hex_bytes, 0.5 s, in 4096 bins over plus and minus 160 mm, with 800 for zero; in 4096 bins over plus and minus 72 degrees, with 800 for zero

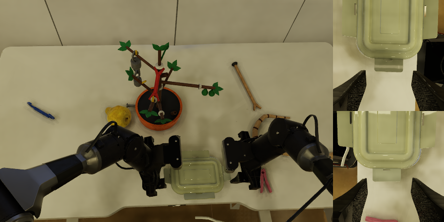R 199 773 275, -31 95 -1, -7 -2 100, 58. L 7 773 260, 35 94 3, 7 0 -100, 60. Camera 855, 2 86 50, 100 -3 0

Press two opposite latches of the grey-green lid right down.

8028077FD8008008006508037FC807800800800664
